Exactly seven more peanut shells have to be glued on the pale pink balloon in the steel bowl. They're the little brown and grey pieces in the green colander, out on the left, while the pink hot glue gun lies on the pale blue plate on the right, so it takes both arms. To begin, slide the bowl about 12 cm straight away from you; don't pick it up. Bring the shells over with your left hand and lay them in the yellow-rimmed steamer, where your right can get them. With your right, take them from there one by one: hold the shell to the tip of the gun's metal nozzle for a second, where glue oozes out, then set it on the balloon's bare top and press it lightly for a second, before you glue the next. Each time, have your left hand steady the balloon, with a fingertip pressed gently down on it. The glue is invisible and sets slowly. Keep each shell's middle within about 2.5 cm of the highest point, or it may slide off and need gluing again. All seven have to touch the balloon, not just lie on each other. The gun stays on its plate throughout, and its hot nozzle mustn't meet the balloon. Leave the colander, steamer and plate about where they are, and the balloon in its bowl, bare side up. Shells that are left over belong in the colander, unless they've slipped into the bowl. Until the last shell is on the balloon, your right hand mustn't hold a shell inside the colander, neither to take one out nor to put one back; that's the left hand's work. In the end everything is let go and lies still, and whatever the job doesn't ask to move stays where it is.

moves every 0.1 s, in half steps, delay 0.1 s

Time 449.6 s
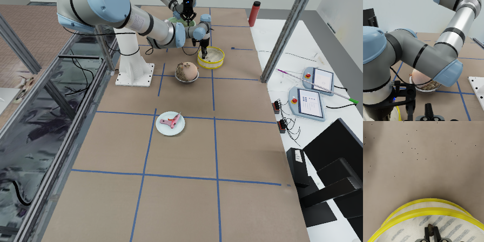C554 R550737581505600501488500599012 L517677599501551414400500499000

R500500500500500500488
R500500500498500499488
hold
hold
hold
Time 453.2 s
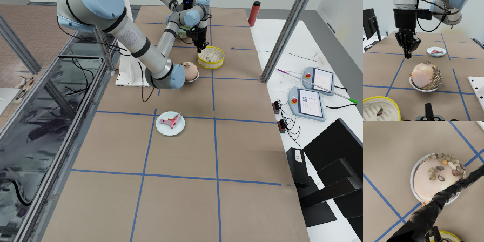C554 R535692533501600500428501569012 L517677599501551414400500499000

R476630333500482500490
R463650287500478500490
R466620322500482500490
R452622298500480500490
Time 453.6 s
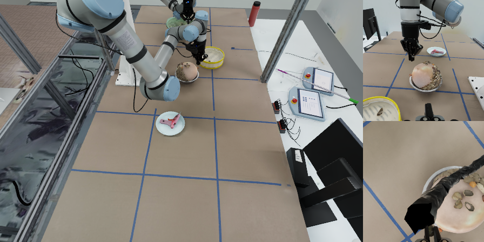C554 R533706516501600500424501565012 L517677599501551414400500499000

R435616274499478502490
R444590316499482502490
R429586291499480502490
R416576279499478502490
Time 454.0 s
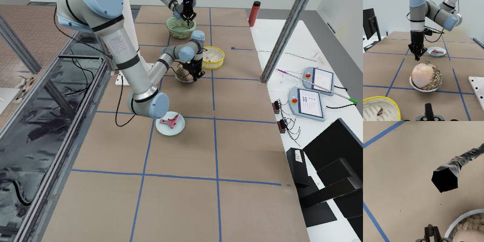C554 R527720491501600500419501558012 L517677599501551414400500499000

R401566262500478500490
R419548310500482500490
R416534318500482500490
R419520336500484500490
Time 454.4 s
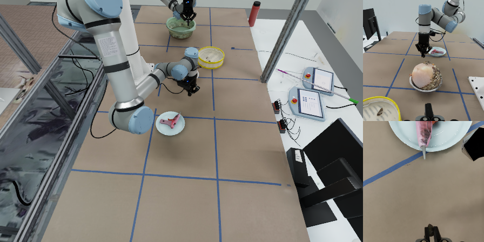C554 R517729465500600500414500551012 L517677599501551414400500499000

R423512353500484500490
R437506384500488500490
R456502422500492500490
R475500455
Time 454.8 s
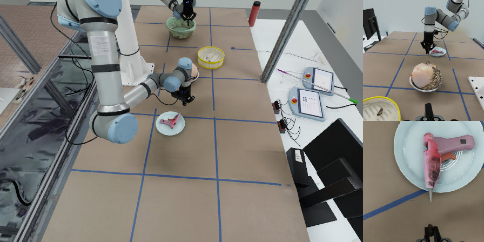C554 R507731446500600500411500546012 L517677599501551414400500499000

R487498478
R493498491
R497498497
hold
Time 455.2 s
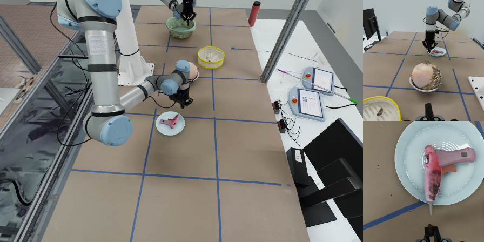C554 R506731443500600500411500545012 L517677599501551414400500499000

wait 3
L509514471502498501500
L524548398504498501500
L531592293510498502500
L528588307508498501500
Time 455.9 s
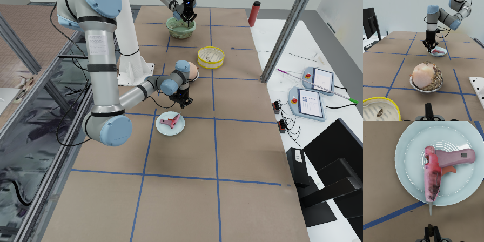C554 R505731443500600500411500545012 L518679595501552414400500499000

L514618228513498501500
L504590286511500500500
L480608231515500500500
L477580293511500500500
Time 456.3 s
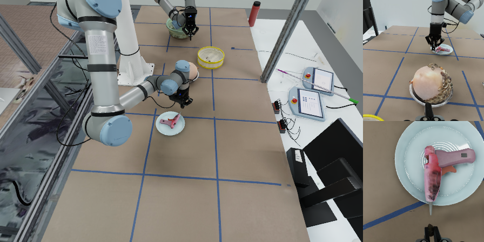C554 R506731443500600500411500545012 L521692564501556417400499498000

L457586267513502499500
L452572298513502499500
L460554348509502499500
L471534400507502499500
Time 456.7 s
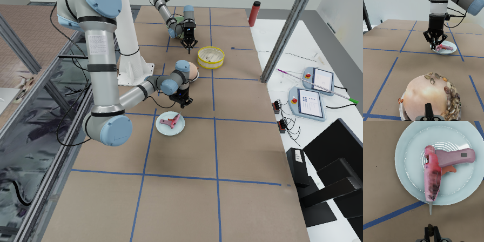C554 R506731443500600500411500545012 L517701541501560420400499498000

L481520445
L491510473
L494506487
L499502493
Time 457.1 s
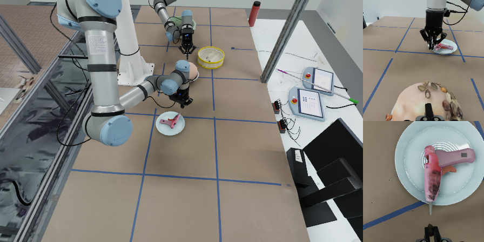C554 R506731443500600500411500545012 L514704532501562421400500499000

hold
hold
hold
hold
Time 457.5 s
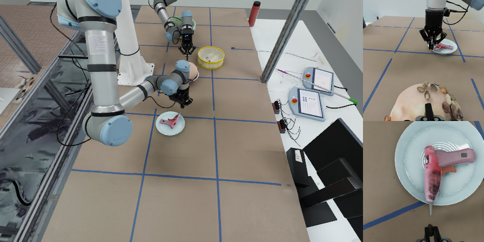C554 R506731443500600500411500545012 L514704531501562421400500499000

hold
R497506497 L499504502
R497508492 L499508502
R494512489 L499512502
R494514489 L499514502
R493512491 L499512502
R495512491 L499510502
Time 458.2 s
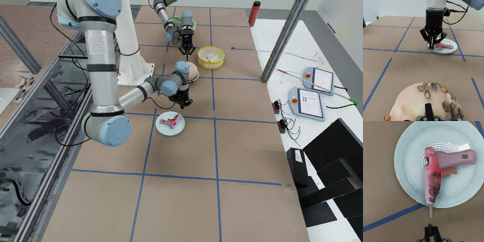C554 R505732442500600500411500545012 L514706531501562421400500499000

R495512491 L500510500
R495512491 L500510500
R495510491 L500510500
R494510493 L500508500
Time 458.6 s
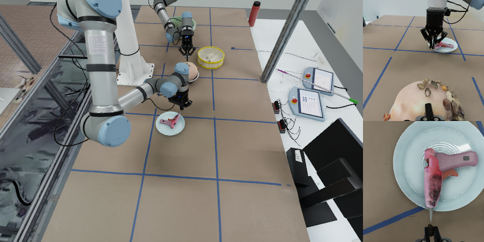C554 R504733441500600500411500545012 L514707531501562421400500499000

R496510494 L498506499
R496508494 L498506499
R498508495 L498504499
R497508497 L498506499
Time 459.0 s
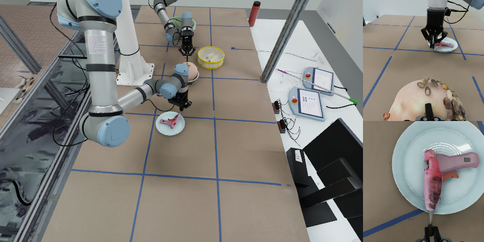C554 R504734440500600500411500545012 L514708531501562421400500499000

R497508497 L500506500
R499508497 L501506498
R499508497 L501508498
R499506497 L501506498
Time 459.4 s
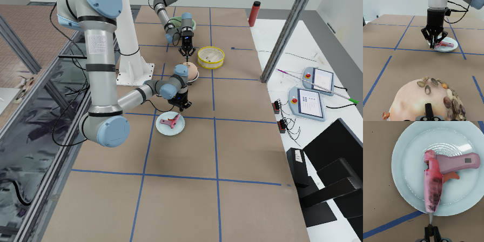C554 R504735440500600500411500545012 L514709531501562421400500499000

R498506499 L498506499
R498506499 L498506499
R498508499 L498506499
R500508500 L498508499
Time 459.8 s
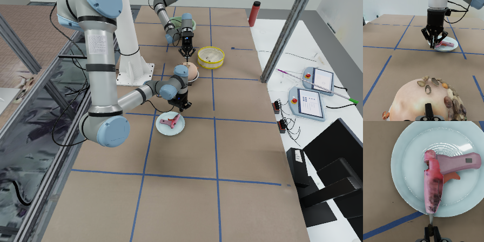C554 R504736440500600500411500545012 L514709531501562421400500499000

R500508500 L500506500
R500506500 L500506500
hold
hold
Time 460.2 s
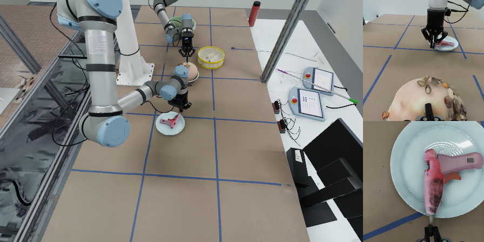C554 R504737440500600500411500545012 L514710531501562421400500499000

hold
hold
hold
hold
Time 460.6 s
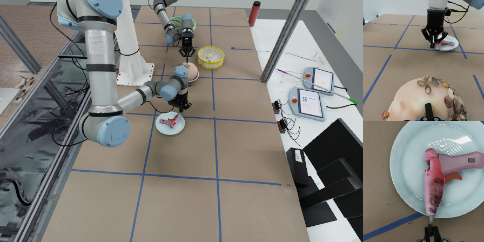C554 R504737440500600500411500545012 L514710531501562421400500499000

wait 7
R500478515500492500490
R500456532500486500490
R503434568503470499490
R504418598503458497490
R506410621504448495490
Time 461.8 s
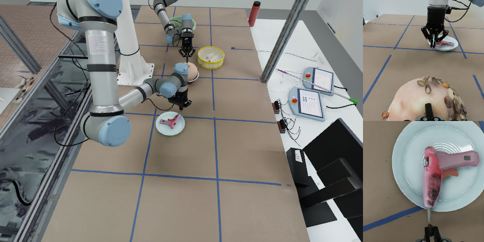C554 R504733444500600500408500540012 L514710531501562421400500499000

R504408635505442493490
R503406643505440493490
R504406646505438493490
R503406648505436493490
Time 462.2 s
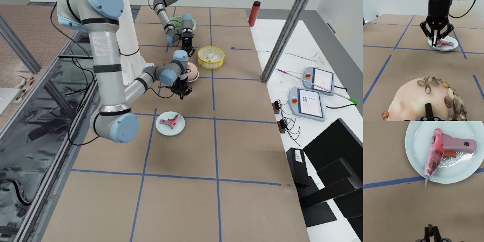C554 R504722459502600502402502518012 L514710531501562421400500499000

R505406649505436493490
R504406650505436493490
R504406650505436493490
R503406650505436493490
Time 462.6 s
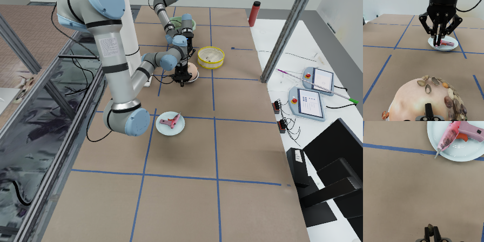C554 R505711477504600505400504492012 L514710531501562421400500499000

R503404650505436493490
R503404650505436493490
R503404650505436493490
R503404650505436493490
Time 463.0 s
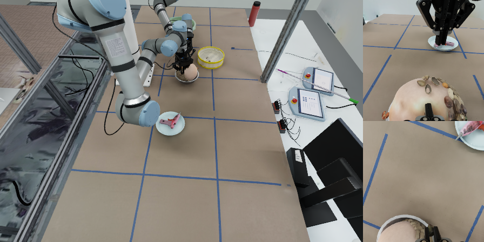C554 R506699497505599509408508463012 L514710531501562421400500499000

R503406648505436493490
R504410646503438493490
R503410643503440493490
R503432607502454494490
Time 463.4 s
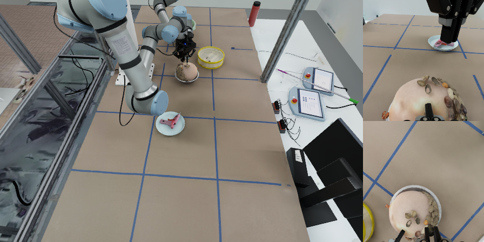C554 R506689513505599512419511443012 L514710531501562421400500499000

R501454574501470496490
R501474541501482498490
R500488522500492500490
R501494509
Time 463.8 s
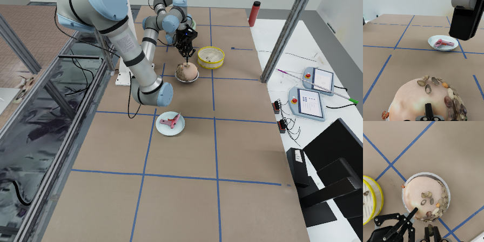C554 R506683523505599513429513431012 L514710531501562421400500499000

R500498504
hold
hold
hold
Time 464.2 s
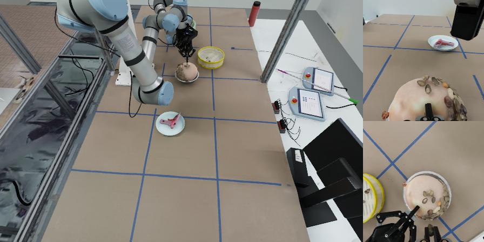C554 R506682524504599513430512430012 L514710531501562421400500499000

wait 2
R501512498
R501524496
R501536496
R501544496
R501550498
R501540498
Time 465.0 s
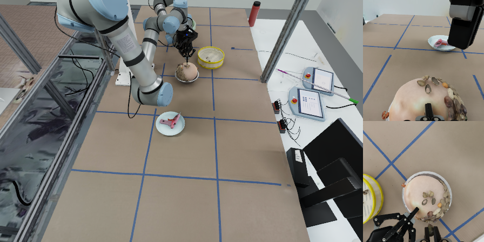C554 R507685524505599513429513430012 L514710531501562421400500499000

R501540498
R501542498
R501546498
R501548498
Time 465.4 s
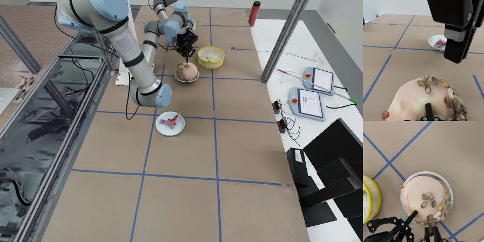C554 R507690524505599513429513430012 L514710531501562421400500499000

R501550498
R501548498
R499548497
R500550496
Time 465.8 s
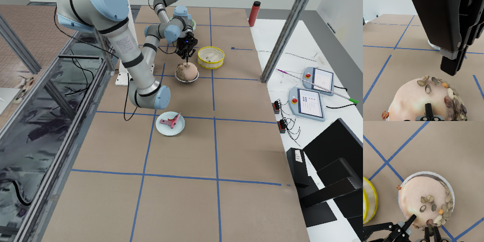C554 R507696524505599513429513430012 L514710531501562421400500499000

R500550496
R501548496
R501546498
R501544498
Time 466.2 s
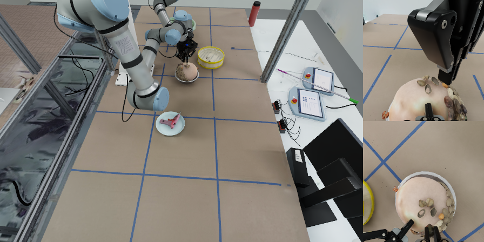C554 R507702523505599513429513430012 L514710531501562421400500499000

R501538498
R500534500
R500530500
R499526502
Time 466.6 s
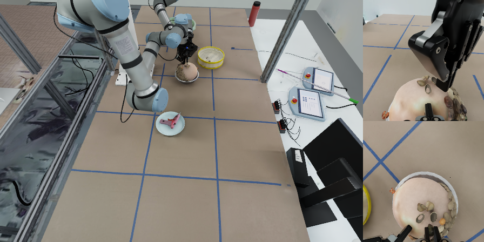C554 R508706523505599513429513430012 L514710531501562421400500499000

R499522502
R497518501
R498514499
R498510499
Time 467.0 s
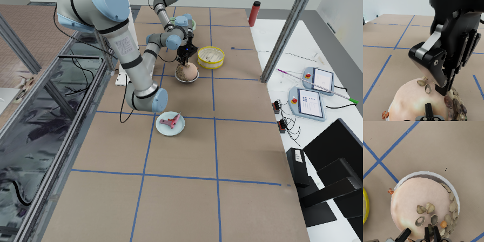C554 R508708523505599513429513430012 L514710531501562421400500499000

R498508499
R498506499
R498504499
R498504499500500500514
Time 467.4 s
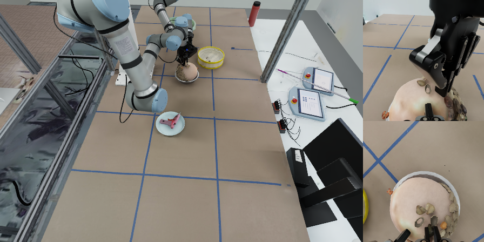C554 R508709523505599513429513430012 L514710531501562421400500499000

R498502499500500500507
R500502500500500500507
R500500500500500500507
hold
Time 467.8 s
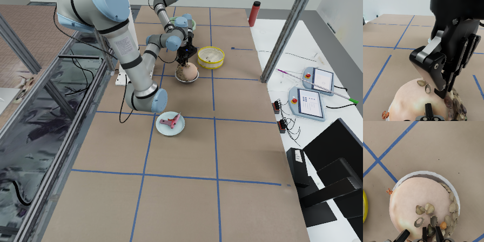C554 R507709523505599513429513430019 L514710531501562421400500499000

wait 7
R500494500
R500490500
R500486500
R500486500
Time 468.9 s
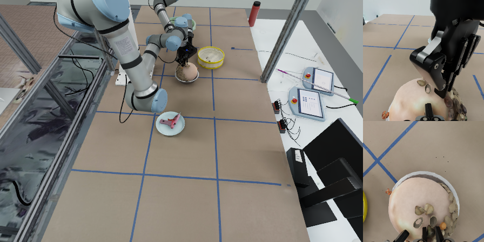C554 R507709523504599513429512430019 L514710531501562421400500499000

R502484501
R502484501
R502484501
R503486499
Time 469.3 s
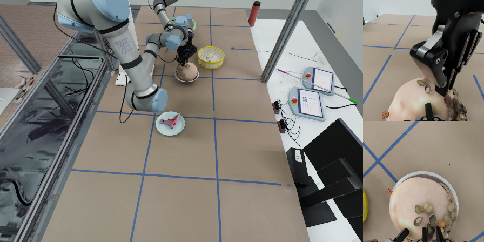C554 R507708523504599513429512430019 L514710531501562421400500499000

R500488500
R500492500
R502494501500500500481
R502496501500500500481
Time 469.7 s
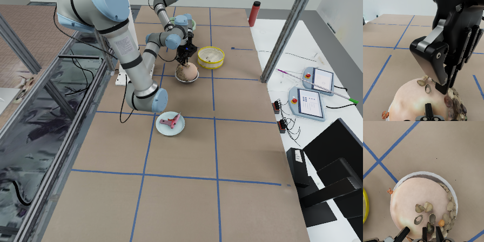C554 R507707523504599513429512430019 L514710531501562421400500499000

R502496501500500500481
R502496501
hold
hold
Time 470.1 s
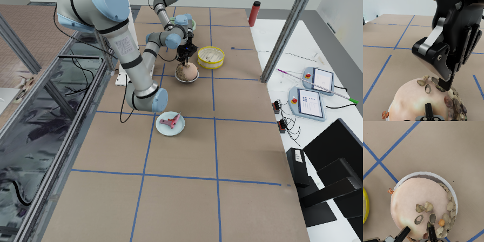C554 R507706523504599513429512430000 L514710531501562421400500499000

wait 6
R500504500
R500506500
R500508500
R500510500
R500510500
R498512499
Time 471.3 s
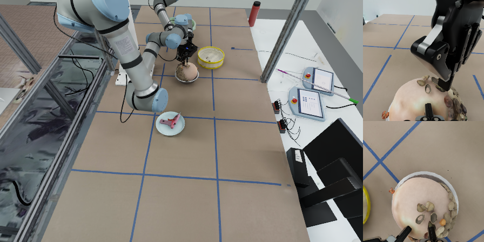C554 R508706523505599513429513430000 L514710531501562421400500499000

R498512499 L500502500
R498512499
R498512499 L500504500
R498512499
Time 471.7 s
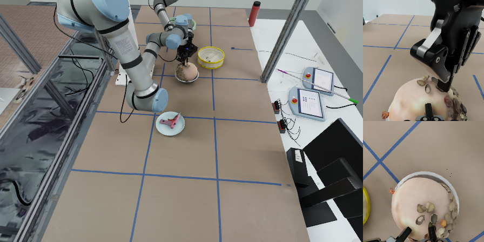C554 R508707523505599513429513430000 L514710531501562421400500499000

R498512499
R498512499
R498510499
R498510499
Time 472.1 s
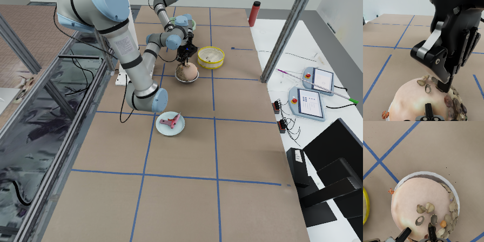C554 R508708523505599513429513430000 L514711531501562421400500499000

R498508499
R496508499
R496506499
R498506499
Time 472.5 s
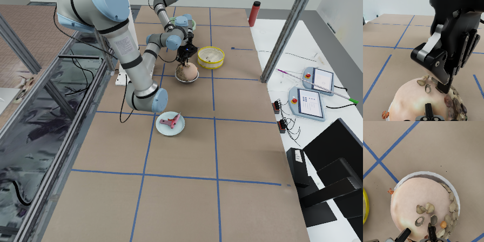C554 R508708523505599513429512430000 L514711531501562421400500499000

hold
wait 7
R499484497 L498484499
R498468495 L498468499
R498428506499516502531 L498442538
